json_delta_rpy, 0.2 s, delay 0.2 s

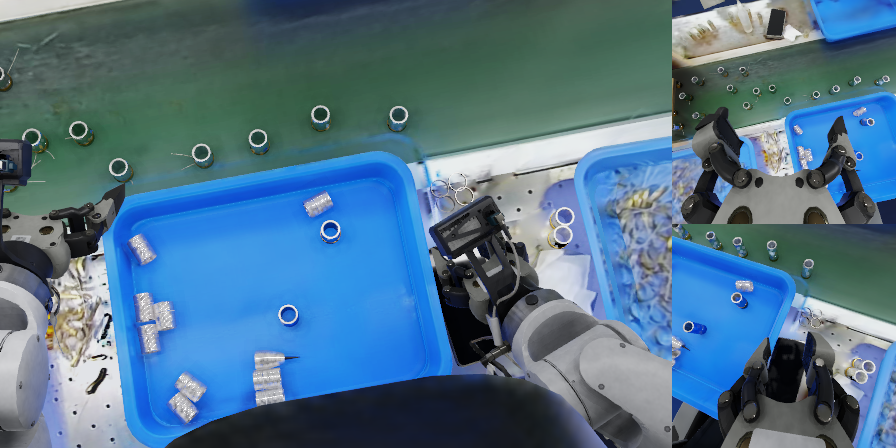R 367 -164 90, 71 32 -63, 41 -91 -1, 46. L 452 244 223, 80 -11 -59, -15 -99 -1, 121. Camera 185 -2 1039, 23 -3 -97, -13 -99 0

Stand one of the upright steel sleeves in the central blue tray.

{"right": {"position": {"x": -4.1, "y": -10.7, "z": -1.6}, "rotation": {"roll": -0.6, "pitch": 1.3, "yaw": 0.8}}}
